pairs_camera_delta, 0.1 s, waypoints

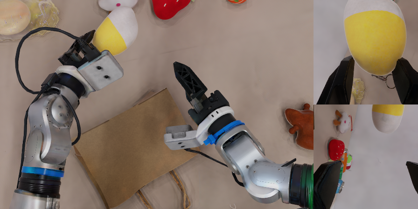R 45 -44 693, -54 -72 44, -27 -34 -90, 79. L -104 -108 723, 34 -71 61, 52 68 51, 39. Camera 817, 0 -35 -94

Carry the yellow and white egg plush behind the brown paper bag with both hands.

R: position x=+9 y=+17 z=-5 rotation rx=-5.0 ry=-5.6 rz=+0.4 grip=+1 | L: position x=-1 y=+2 z=+4 rotation rx=-2.9 ry=+3.5 rz=-6.5 grip=-27
